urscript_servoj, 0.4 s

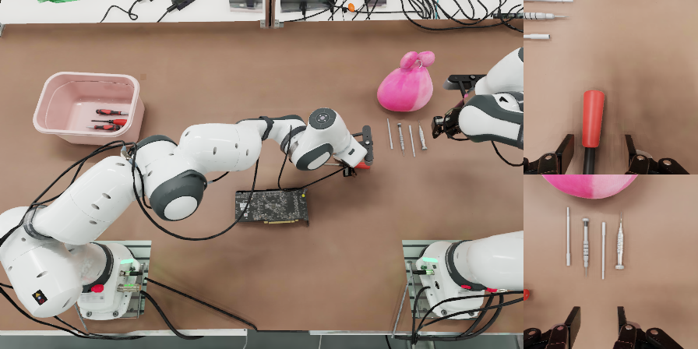R joints 9 -21 -8 -159 -4 139 5, 376 -513 182, 0 0 -100, 1 -100 0, 39. L joints -52 69 -21 -60 4 150 33, 331 -273 24, -5 -46 -88, -100 6 3, 52. Camera -44 38 1051, 32 1 -95, 0 -100 -1
servoj([0.1562, -0.3619, -0.1316, -2.7664, -0.0768, 2.4250, 0.0856]) # right
rq_move(138) # right
servoj([-0.9123, 1.2101, -0.3732, -1.0485, 0.0716, 2.6213, 0.5762]) # left
rq_move(98) # left

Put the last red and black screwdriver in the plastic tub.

servoj([0.1565, -0.3560, -0.1316, -2.7616, -0.0771, 2.4279, 0.0856]) # right
servoj([-0.9179, 1.2775, -0.3823, -0.9800, 0.0784, 2.6551, 0.6185]) # left
rq_move(218) # left
